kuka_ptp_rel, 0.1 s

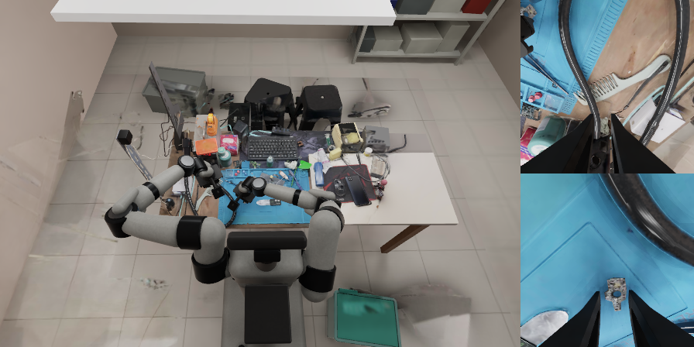R joints -36 15 -69 -94 -51 14 -81, 384 76 13, 1 0 -100, 59 81 0, 24. L joints -57 71 -64 -114 -31 -24 -67, 392 223 161, 8 4 -100, -47 88 0, 15. Camera -186 15 1228, 51 -1 -86, -1 -100 0

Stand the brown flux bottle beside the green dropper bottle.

R: PTP_REL {A1 -0.39, A2 1.05, A3 0.62, A4 -1.65, A5 0.95, A6 1.81, A7 -0.16}
R: GRIP(32.7)
L: GRIP(16.8)
